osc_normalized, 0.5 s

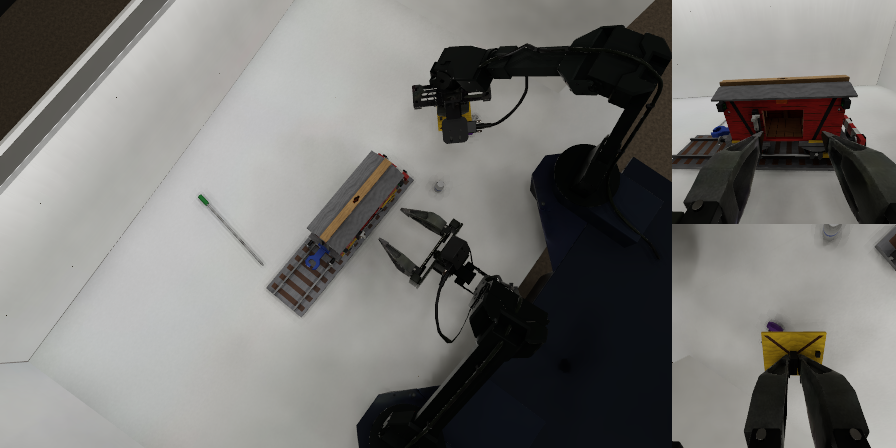R 280 -293 86, -18 -10 -98, 76 62 -20, 7. L 231 -16 105, 100 0 -8, 0 -100 -5, 68. Camera 177 251 1280, 13 -17 -98, -80 -60 0

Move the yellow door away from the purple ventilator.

[0.389, 0.056, -0.111, 0.067, -0.177, -0.002, 1.00, 0.000, 0.000, 0.000, 0.000, 0.000, 0.000, -1.00]
